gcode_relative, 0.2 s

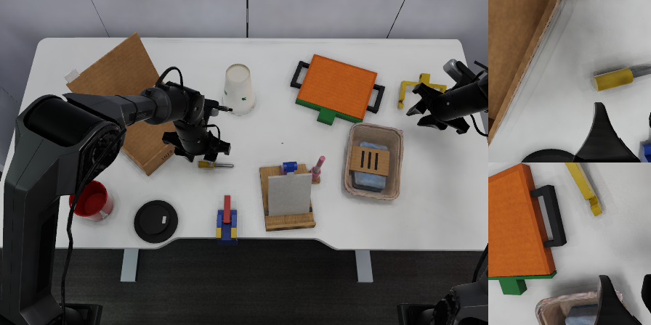R 455 -393 82, 28 25 -93, -53 -77 -36, 30. L 354 107 65, -4 -5 -100, -21 -98 6, 37. Camera 10 -2 857, 39 2 -92, 1 -100 -1

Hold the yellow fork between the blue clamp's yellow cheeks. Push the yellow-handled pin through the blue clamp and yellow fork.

T1 G91 G1 X13.2 Y-20.4 Z-3.4 A-5.8 B-2.4 C4.9 S30.4
T2 G91 G1 X0.2 Y1.6 Z0.7 A-1.3 B1.3 C7.9 S37.9
